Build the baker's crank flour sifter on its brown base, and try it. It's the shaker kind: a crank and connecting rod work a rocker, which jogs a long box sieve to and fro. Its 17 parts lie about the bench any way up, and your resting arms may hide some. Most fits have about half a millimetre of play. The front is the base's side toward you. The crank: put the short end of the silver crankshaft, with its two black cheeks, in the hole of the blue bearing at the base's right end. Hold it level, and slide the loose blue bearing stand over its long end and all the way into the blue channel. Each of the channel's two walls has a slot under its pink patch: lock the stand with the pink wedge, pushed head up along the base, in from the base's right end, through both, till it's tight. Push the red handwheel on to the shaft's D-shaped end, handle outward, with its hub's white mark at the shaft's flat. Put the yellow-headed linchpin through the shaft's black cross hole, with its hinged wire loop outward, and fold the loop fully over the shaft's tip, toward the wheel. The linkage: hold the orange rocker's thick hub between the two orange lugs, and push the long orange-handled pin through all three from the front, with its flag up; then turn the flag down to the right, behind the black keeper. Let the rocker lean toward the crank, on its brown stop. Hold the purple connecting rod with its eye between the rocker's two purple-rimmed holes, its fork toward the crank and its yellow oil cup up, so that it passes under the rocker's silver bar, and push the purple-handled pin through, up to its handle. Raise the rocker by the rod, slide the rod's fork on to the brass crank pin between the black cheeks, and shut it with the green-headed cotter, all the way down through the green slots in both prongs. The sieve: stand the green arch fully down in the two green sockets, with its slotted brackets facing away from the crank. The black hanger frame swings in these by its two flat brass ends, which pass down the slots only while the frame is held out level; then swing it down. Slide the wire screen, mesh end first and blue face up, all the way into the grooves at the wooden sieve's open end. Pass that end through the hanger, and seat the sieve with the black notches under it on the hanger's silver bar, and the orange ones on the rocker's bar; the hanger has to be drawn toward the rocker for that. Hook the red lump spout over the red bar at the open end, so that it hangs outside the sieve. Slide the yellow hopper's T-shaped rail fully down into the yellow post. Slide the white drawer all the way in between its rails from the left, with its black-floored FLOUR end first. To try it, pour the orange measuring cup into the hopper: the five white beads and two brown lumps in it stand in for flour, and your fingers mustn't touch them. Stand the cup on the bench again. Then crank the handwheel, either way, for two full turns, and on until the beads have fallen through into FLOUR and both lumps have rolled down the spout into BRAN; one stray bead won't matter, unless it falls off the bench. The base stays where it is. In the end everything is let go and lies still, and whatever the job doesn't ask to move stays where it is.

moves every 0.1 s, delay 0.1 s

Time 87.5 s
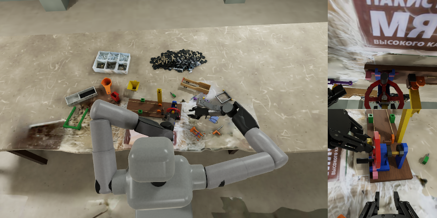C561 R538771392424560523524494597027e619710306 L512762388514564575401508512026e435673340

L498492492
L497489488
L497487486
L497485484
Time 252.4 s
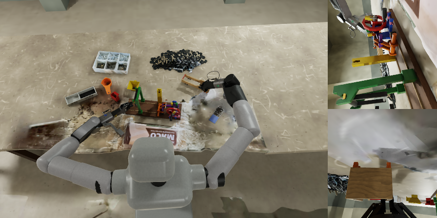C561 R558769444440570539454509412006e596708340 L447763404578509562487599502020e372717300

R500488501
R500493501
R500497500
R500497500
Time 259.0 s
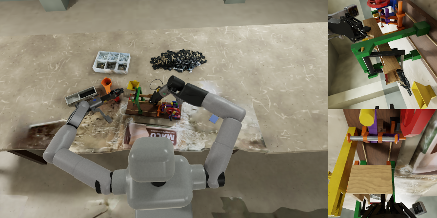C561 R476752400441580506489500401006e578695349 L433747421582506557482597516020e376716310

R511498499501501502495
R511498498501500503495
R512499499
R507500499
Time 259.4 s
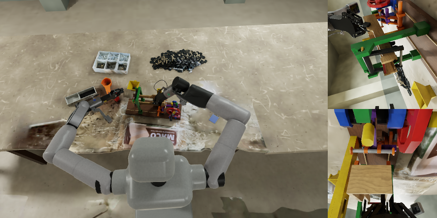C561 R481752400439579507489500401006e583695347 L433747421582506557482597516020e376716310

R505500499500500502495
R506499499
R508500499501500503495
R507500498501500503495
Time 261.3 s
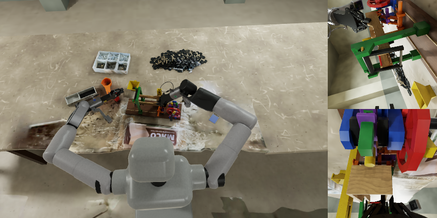C561 R486754400433574508489500401006e591699343 L433747421582506557482597516020e376716310

R502508499
R502506499
R501502499
hold
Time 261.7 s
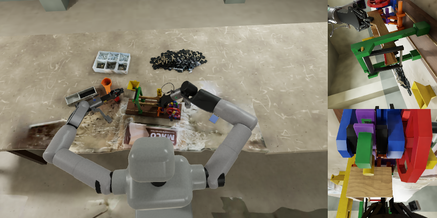C561 R487756399432573507489500401006e592700342 L433747421582506557482597516020e376716310

hold
R500501500500500500516
R500500500500500500516
R501499500500500500513
hold
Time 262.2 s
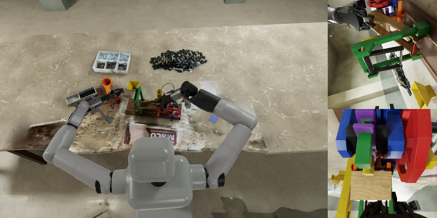C561 R487756399432573507489500401019e592700342 L433747421582506557482597516020e376716310

R505495499
R507492499
R511488499
R513486498
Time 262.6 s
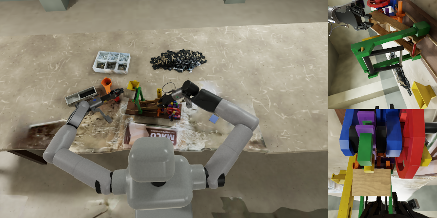C561 R489754399431572507490500401021e593700341 L433747421582506557482597516020e376716310

R515484499
R515484499
R509490500
R503496501
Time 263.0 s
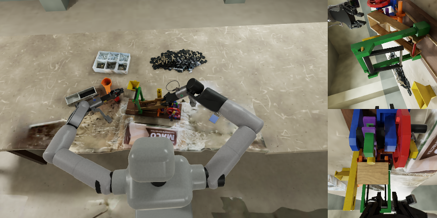C561 R494748398431572507489500401021e596698338 L433747421582506557482597516020e376716310

hold
hold
R498503500500500496500
R495507500499500492500
R490510501498499488500
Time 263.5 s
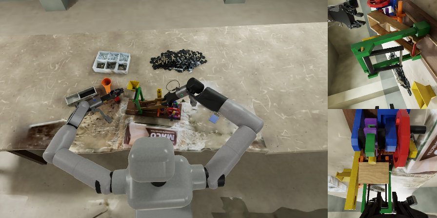C561 R494749398434575507489500401021e594696339 L433747421582506557482597516020e376716310

R488512502498499485500
R486512502499500484500
R486513501498500484500
R488514501498499487500
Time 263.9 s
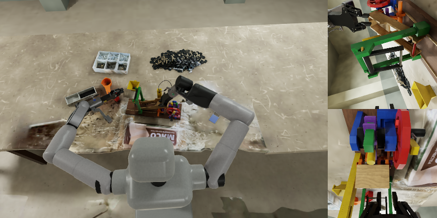C561 R490754399451587505489500401021e584691345 L433747421582506557482597516020e376716310

R489515502499499490500
R491516502500500494500
R492516501
R495514500
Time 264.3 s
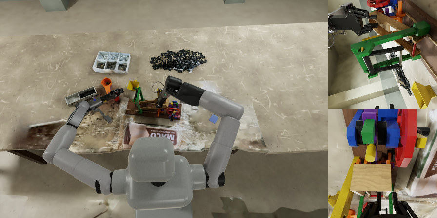C561 R486759399462592505490501401021e574689349 L433747421582506557482597516020e376716310

R496511500
R497506500500500500492e496497501
R499503500500500500492e498496500
R501500501500500500495
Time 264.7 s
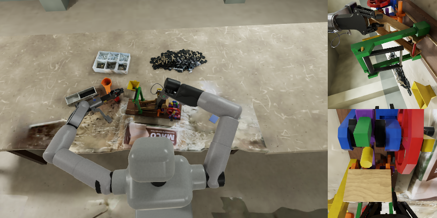C561 R484763399462592504489500401016e572690350 L433747421582506557482597516020e376716310

hold
hold
hold
R500501500500500500494
R500501500500500500494
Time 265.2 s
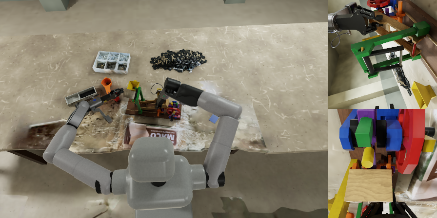C561 R484763399462592504489500401012e572690350 L433747421582506557482597516020e376716310

hold
hold
hold
hold
R500500500500500500494
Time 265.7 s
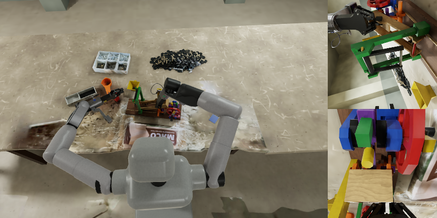C561 R484763399461592504489500401006e572690350 L433747421582506557482597516020e376716310

R500500500500500500494
R500500500500500500495
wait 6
R498495500
R496490500
R498484501
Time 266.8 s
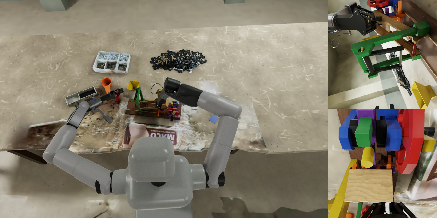C561 R484762399462592504489500401006e572690350 L433747421582506557482597516020e376716310

R500481501
R506480500
R510481500
R510480501501500504495e513488490
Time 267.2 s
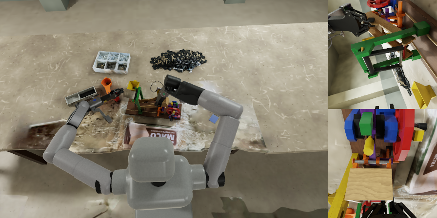C561 R485756399461592504490500401006e573687349 L433747421582506557482597516020e376716310

R508480501502501508495e519493488
R509480502503501509495
R508480500502501510495
R504487500501501506495
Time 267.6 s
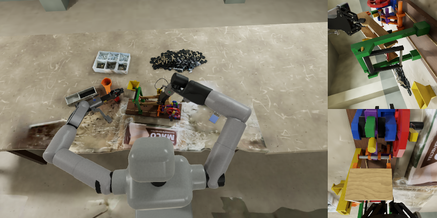C561 R488749399452587505489500401006e579685345 L433747421582506557482597516020e376716310

R502495500
R499498499
R499498500
R500498500
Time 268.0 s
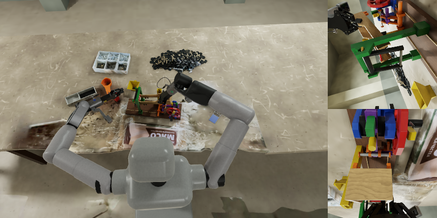C561 R489747399449586506488500401006e583685344 L433747421582506557482597516020e376716310

R500498500
hold
R500498500
R500498500
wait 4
R492500501500499498495
R485501502499499497495
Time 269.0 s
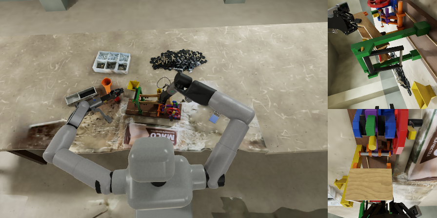C561 R489747399449586506489500401006e582685344 L433747421582506557482597516020e376716310

R480503503500499501495
R481505503501500505495
R489506501500500504495
R490506500500500503495
